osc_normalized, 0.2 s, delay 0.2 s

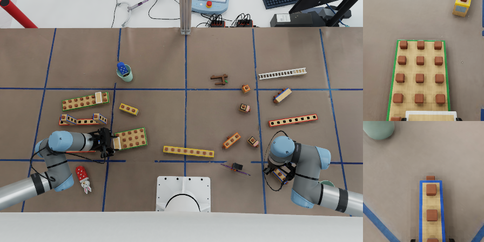R 170 -438 24, -25 -22 -94, -66 75 0, 45. L 285 343 49, 8 -42 -91, -98 -21 1, 63. Camera 143 -10 1103, 24 2 -97, 1 -100 -2

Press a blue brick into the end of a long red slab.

[-0.001, -0.001, -0.002, 0.000, 0.000, 0.000, 0.88, 0.000, -0.001, -0.002, 0.000, 0.000, 0.000, 0.48]
